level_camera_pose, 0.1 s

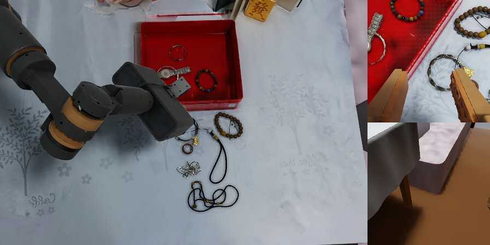R 14 667 -365, 83 38 40, 44 -2 -90, 72. L 6 610 212, 38 88 30, 61 0 -79, 25. Camera 762, 3 96 26, 100 -3 0
R503667159583538540544498410072 L502652303538588530561500421025

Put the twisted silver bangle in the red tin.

L501653304537588530561501421025
